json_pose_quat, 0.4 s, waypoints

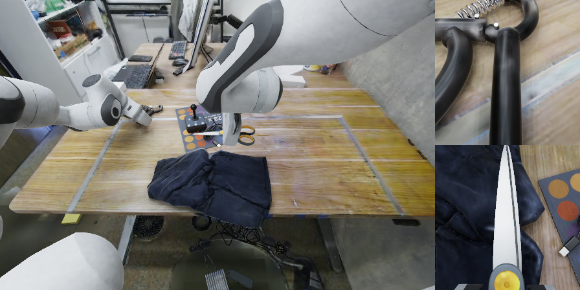R 489 8 171, 0 21 -98, 100 0 0, 25. L 732 396 19, 35 -20 -92, -50 -87 0, 50. Camera 11 24 616, 69 1 -73, 0 -100 -2
{"right": {"position": [0.489, 0.008, 0.171], "rotation": [0.075, -0.704, -0.702, -0.073], "gripper": 0.025}, "left": {"position": [0.732, 0.396, 0.019], "rotation": [0.054, 0.946, -0.253, 0.197], "gripper": 0.050}}

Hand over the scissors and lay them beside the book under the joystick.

{"right": {"rotation": [0.075, -0.704, -0.703, -0.074], "gripper": 0.000}, "left": {"position": [0.713, 0.378, 0.146], "rotation": [0.064, 0.935, -0.285, 0.198], "gripper": 0.051}}
